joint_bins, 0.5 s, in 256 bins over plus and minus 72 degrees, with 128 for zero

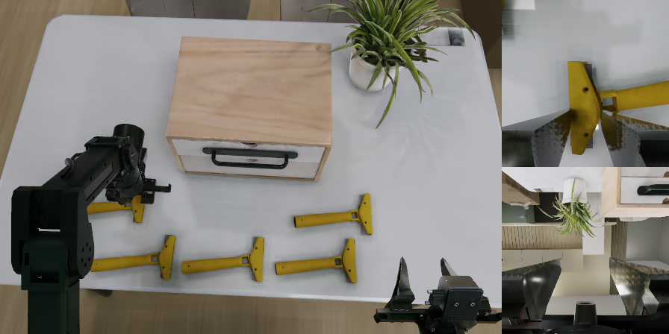R joints -10 21 6 3 -10 -3, 264 -276 325, 97 0 -25, 0 100 1, 59. L joints -1 153 109 -46 -4 0, 461 264 38, -5 9 -100, 4 100 9, 29. Camera 154 -14 969, 39 1 -92, 1 -100 -1

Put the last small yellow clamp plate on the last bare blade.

128 128 128 128 128 128 180 128 128 128 128 128 128 56
